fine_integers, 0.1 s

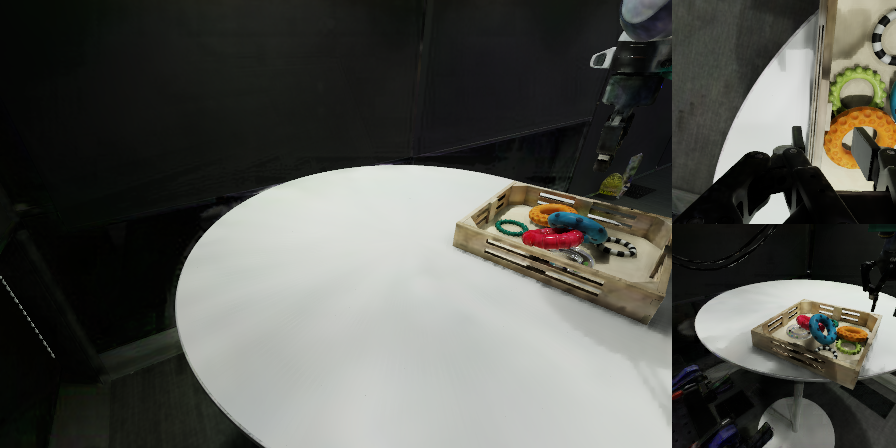R 570 -219 130, 0 0 -100, -26 96 0, 40. Camera 287 553 369, 77 -41 -49, -49 -87 -4
56971,-21904,13038,4185,-31124,66,4048

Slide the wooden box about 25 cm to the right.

56889,-21835,12900,4100,-31140,119,4009
